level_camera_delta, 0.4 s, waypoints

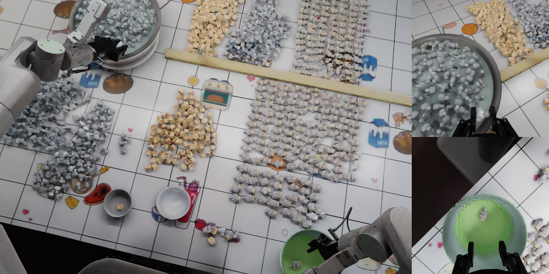R 270 960 8, -22 97 -14, -57 0 82, 39. L -245 956 581, 46 68 57, 78 0 -62, 22. Camera 1104, 0 95 31, 100 0 0

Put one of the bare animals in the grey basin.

R500500500500500500499 L482506543504490497482
